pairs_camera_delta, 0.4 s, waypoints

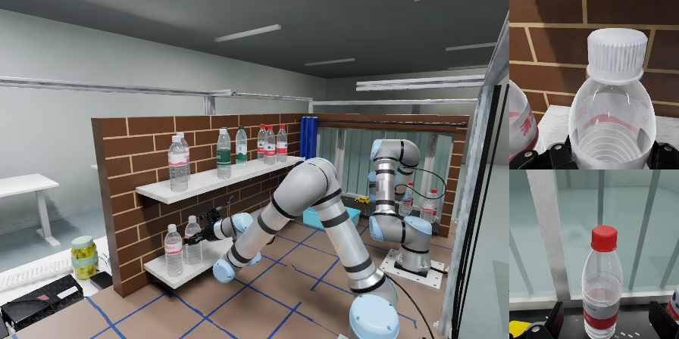R 952 131 1949, 60 26 76, 75 15 -65, 88. L -274 299 1159, -78 31 54, 50 -19 84, 64. Camera 774, 0 -97 -22

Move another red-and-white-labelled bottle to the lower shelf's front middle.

R: position x=+0 y=+0 z=+0 rotation rx=+0.0 ry=+0.0 rz=+0.1 | L: position x=+10 y=-17 z=-9 rotation rx=+0.0 ry=-0.1 rz=+0.0 grip=-41
